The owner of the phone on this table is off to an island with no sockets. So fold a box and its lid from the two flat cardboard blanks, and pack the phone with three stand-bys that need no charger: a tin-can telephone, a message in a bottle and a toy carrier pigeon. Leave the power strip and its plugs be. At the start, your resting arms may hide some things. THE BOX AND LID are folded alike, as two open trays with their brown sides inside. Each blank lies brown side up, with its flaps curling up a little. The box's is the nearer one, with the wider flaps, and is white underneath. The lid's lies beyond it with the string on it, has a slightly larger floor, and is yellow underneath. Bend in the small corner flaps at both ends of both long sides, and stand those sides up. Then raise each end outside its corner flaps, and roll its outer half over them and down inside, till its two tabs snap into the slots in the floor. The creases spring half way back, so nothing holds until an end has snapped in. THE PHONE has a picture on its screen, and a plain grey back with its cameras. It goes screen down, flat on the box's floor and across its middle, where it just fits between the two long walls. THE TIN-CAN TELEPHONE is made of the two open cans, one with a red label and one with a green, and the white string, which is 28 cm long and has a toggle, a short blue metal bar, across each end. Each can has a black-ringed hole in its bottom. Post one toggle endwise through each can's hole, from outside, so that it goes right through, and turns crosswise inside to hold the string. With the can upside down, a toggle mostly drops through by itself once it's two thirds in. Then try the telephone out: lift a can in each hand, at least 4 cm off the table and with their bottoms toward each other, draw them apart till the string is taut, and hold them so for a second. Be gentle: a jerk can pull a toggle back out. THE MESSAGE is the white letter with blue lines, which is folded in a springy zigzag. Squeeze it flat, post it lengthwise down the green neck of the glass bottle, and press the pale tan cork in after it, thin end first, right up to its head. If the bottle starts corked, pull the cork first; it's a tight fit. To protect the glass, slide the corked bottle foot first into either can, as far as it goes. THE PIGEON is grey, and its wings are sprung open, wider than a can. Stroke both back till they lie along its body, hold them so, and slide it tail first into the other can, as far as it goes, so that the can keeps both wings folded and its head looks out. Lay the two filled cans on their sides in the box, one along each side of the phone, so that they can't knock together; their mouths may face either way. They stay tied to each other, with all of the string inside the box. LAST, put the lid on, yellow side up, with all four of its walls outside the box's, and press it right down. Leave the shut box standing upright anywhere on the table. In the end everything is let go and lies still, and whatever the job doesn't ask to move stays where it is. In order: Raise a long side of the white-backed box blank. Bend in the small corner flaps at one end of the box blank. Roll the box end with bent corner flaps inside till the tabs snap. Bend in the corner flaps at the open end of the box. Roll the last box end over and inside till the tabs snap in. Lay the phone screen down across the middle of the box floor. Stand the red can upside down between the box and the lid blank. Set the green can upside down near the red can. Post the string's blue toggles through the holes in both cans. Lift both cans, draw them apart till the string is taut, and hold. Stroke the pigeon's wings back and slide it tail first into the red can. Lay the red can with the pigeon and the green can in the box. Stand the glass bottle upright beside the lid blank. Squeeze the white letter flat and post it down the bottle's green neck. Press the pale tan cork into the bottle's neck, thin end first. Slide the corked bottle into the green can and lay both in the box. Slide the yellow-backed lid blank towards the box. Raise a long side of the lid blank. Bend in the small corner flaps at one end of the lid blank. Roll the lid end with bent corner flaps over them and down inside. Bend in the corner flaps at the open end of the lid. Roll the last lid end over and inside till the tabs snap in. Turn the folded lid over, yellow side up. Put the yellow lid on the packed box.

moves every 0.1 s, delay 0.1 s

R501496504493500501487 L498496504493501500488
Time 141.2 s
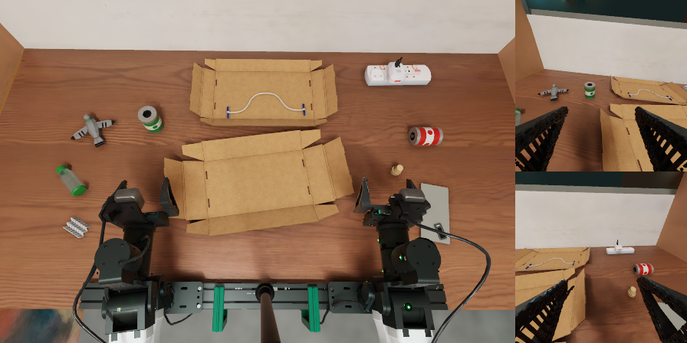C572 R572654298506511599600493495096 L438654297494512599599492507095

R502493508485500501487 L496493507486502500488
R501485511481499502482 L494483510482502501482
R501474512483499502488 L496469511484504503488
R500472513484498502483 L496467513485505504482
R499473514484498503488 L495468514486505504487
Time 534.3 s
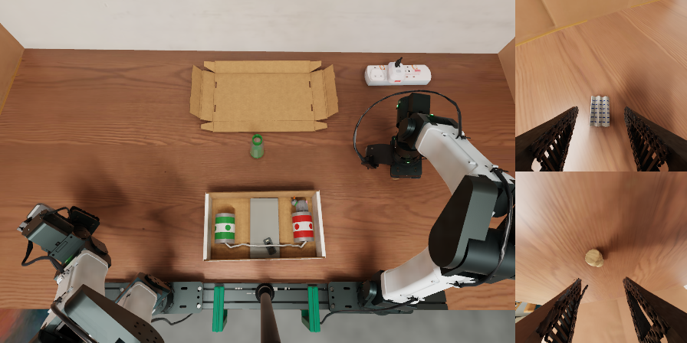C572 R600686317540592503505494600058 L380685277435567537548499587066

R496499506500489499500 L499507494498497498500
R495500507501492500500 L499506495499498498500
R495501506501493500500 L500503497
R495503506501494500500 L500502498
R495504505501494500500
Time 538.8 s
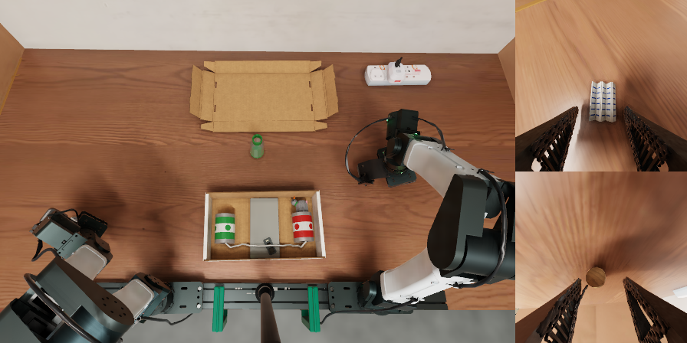C572 R599694317540591511479497598058 L382697274441575531547501588066

R502513492496501501500 L500505506500502500500
R502512493496501501500 L501506505
R503509494497501501500 L501503505
R503506495 L502501505
R503504495 L503501504
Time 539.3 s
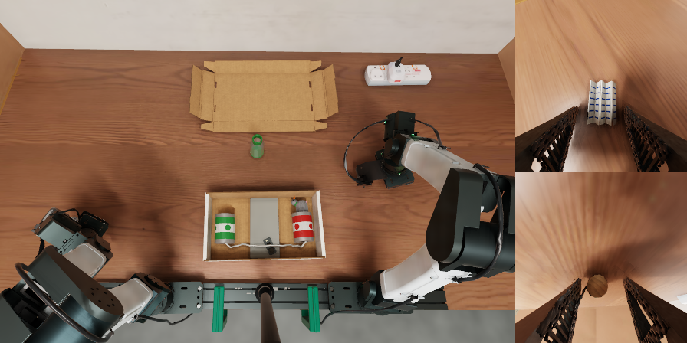C572 R599697316540591508479500598058 L381698275441575531547501588066

R503503496 L503501504
R503503496 L503501504
R503503496 L503501504
R503503496 L503501504
R503503496 L503501504
R503503496 L502501504
R502502496 L502501503
R501502497 L502501503
R500502498 L502501503
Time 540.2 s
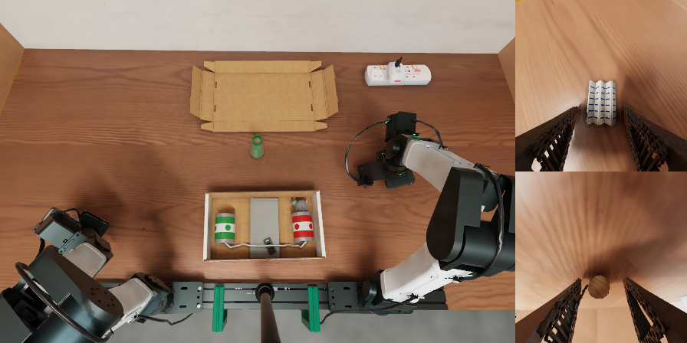C572 R600698316539592508480500598058 L381698275441575531548501588066

R500502497 L502501503
R500501498 L502501503
R500501498 L502501503
R500501498 L502501502
R500501498
R500501498
R500501498
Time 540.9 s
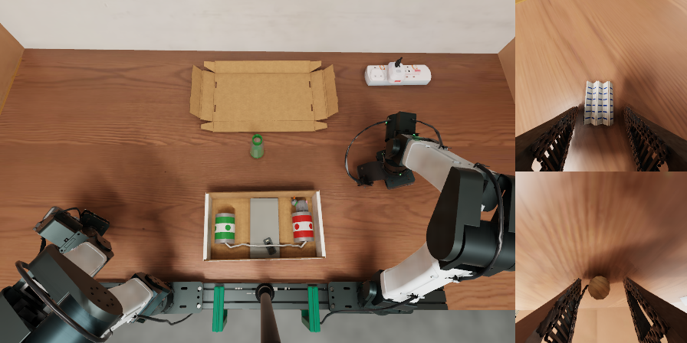C572 R600698316539592507480501598058 L382698276442575532549501587066

R500501498
hold
hold
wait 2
R500500500500500500460 L501501500499501499460
R500500500500500500460 L501501500499501499460
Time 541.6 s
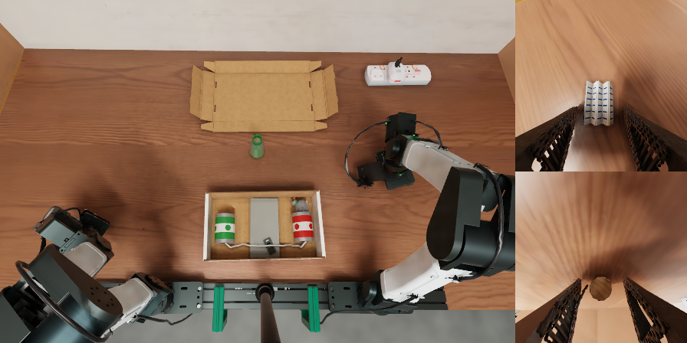C572 R600698315539592507480501598038 L382698276442575532549500587045

R500500500500500500478 L500500499499500499460
R500500500500500500489 L500500499499500500473
R500500500500500500490 L500500500500500500488
R500500500500500500490 L500500500500500500504
L500500500
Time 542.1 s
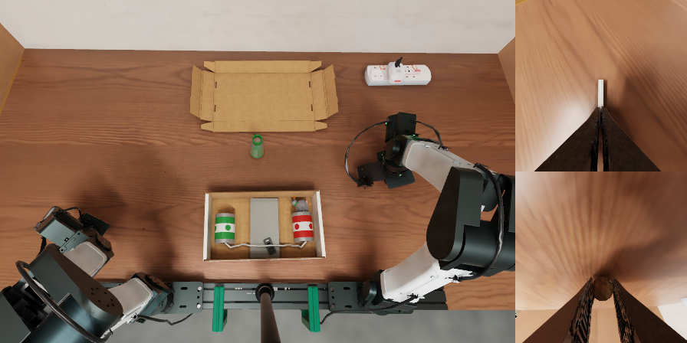C572 R600698315539592507480501598026 L382698276441575531548502588006

hold
hold
hold
L499500500500500500494
L499500500500500500494
hold
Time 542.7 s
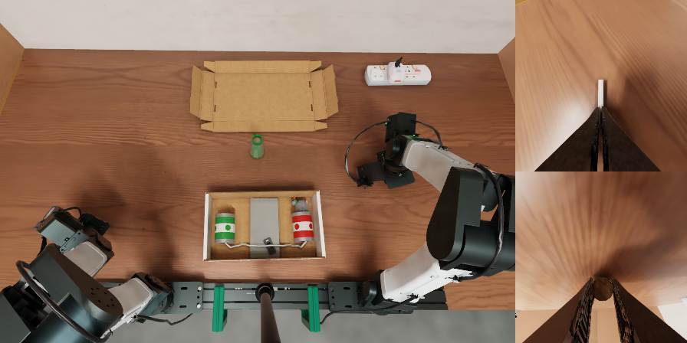C572 R600698315539592507480501598026 L382698276441575531548502588006

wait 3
R496481501500500502490 L503477501500500499496
R492461501500500504490 L507454503500499497496
R488456508503502507490 L515450512501498496496
R486454523511503508490 L513451527505497498496
R483462524511504509490 L515458531505494497496
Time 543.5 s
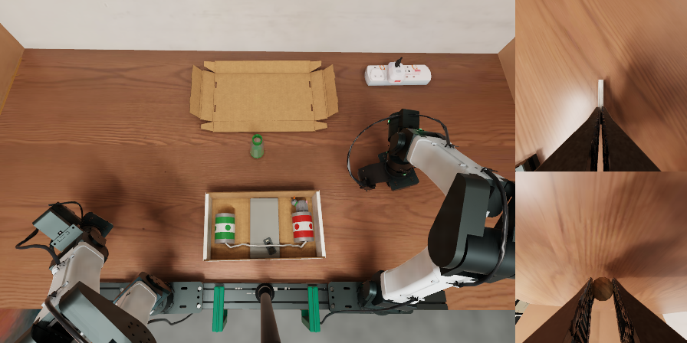C572 R597691313534594501481506598026 L392691277454585526552502585006

R485473517509504508490 L507468521506492499496
R484476517509505509490 L507470521506490499496
R481476516508505511490 L514472521504491496496
R477473518509505512490 L521471527504491494496
R481476518509504510490 L510475523505491497496
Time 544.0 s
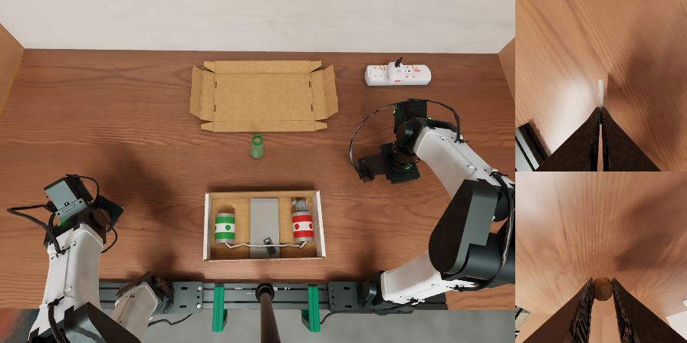C572 R592687314522598500486503599026 L404685282466592520550499587006

R480477517509505510490 L512478523505490495496
R477476516508505511490 L519479523503491493496
R474475517508505513490 L526477528503492491496
R478477517508504510490 L517480526506492494496
R478477517508504511490 L519481526506492492496
